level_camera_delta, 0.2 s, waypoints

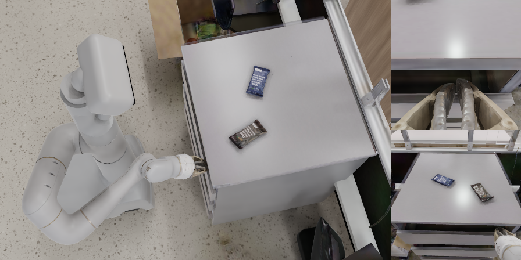R 50 1839 491, 82 54 18, 21 0 -98, 0. Camera 1769, 0 94 33, 100 0 0

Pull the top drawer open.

R516516503499500501500
